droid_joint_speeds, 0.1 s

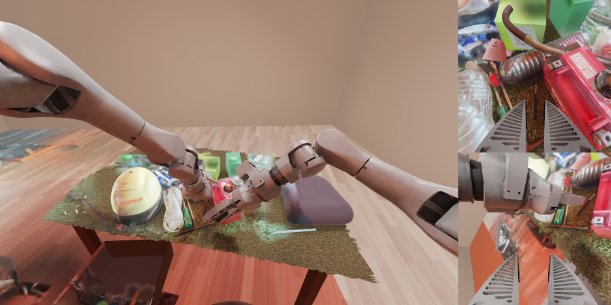R joints -26 -43 -47 -100 118 -69 -21, 290 68 178, -2 74 -68, 50 -58 -64, 60. L joints -40 24 148 -99 -151 1 30, 470 129 77, 45 -5 -89, -11 -99 0, 33. Base. Camera -114 25 660, 86 -1 -50, -1 -100 0

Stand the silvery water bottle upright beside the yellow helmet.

[0.79, 0.08, -0.94, 0.92, 0.34, -0.01, 0.50, 0.50, 0.00, 0.00, 0.00, 0.00, 0.00, 0.00, 0.00, 0.72, 0.000, 0.000, 0.00]
